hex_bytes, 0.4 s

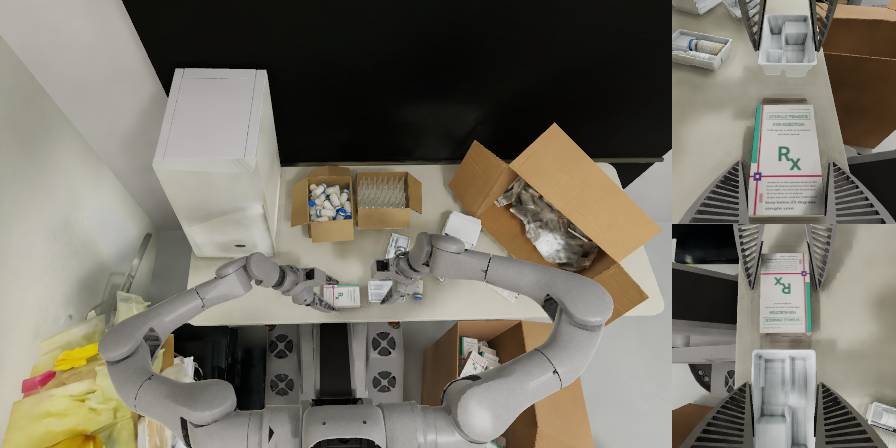R 161 1258 398, -24 97 0, -2 0 100, 64. L 14 1310 396, 64 77 2, 2 0 -100, 82. Camera 1335, 1 90 44, 100 -1 0

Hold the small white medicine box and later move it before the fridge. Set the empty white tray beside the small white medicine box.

8028008067FD80C8008218008008008008008005AF
